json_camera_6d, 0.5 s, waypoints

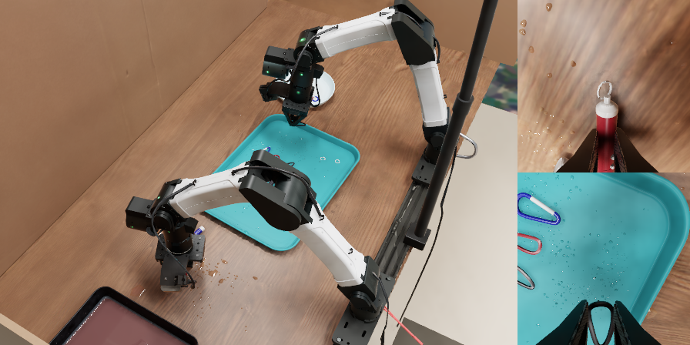R 95 -141 1496, -8 64 77, 26 -73 63, 19. L -170 219 1275, 2 66 75, -100 -2 4, 12. Camera 1120, 0 -66 -76
{"right": {"position": [0.095, -0.141, 1.496], "rotation": [-0.961, -0.251, 0.112, 0.264, -0.728, 0.633], "gripper": 0.019}, "left": {"position": [-0.170, 0.219, 1.275], "rotation": [-0.047, 0.752, -0.658, -0.999, -0.024, 0.045], "gripper": 0.012}}

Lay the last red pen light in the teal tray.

{"right": {"position": [0.086, -0.046, 1.434], "rotation": [-0.976, 0.133, -0.171, -0.213, -0.745, 0.632], "gripper": 0.013}, "left": {"position": [-0.170, 0.219, 1.275], "rotation": [-0.047, 0.752, -0.658, -0.999, -0.023, 0.044], "gripper": 0.006}}
